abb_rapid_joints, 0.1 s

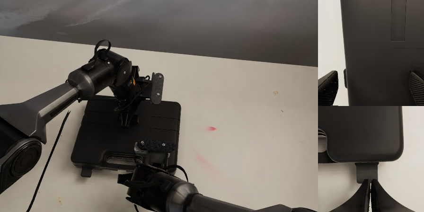R joints 58 111 -67 -27 44 78, 255 -13 57, 36 -4 -93, -3 -100 3, 0. L joints -26 128 -104 -3 57 66, 452 70 79, 24 -13 -96, -97 2 -24, 77. Camera 13 -43 736, 56 7 -82, 12 -99 0
T_ROB_R: MoveAbsJ [58.2,111.5,-66.7,-26.7,44.0,77.8], vmax, fine, tool0;
T_ROB_R: g_MoveTo 0.0;
T_ROB_L: MoveAbsJ [-25.5,128.2,-104.3,-2.7,56.8,65.7], vmax, fine, tool0;
T_ROB_L: g_MoveTo 76.9;

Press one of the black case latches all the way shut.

T_ROB_R: MoveAbsJ [59.5,114.1,-62.2,-34.2,36.8,86.0], vmax, fine, tool0;
T_ROB_L: MoveAbsJ [-25.9,130.5,-102.5,-2.7,56.1,65.4], vmax, fine, tool0;
T_ROB_L: g_MoveTo 76.0;
